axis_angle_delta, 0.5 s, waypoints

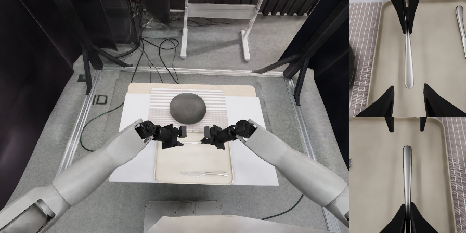R 429 -81 86, 0 70 -71, 100 0 0, 7. L 427 27 108, 3 -70 -71, -100 1 -5, 35. Base. Head 0 64. Camera 161 59 875, 46 -1 -89, -1 -100 0

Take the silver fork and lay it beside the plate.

right position: 0.1 0.1 0.0; gripper: 0.0
left position: -0.7 -0.6 0.1; rotation: -0.13 0.94 0.33 3.1; gripper: 3.6
base: 0.0 0.0 0.0
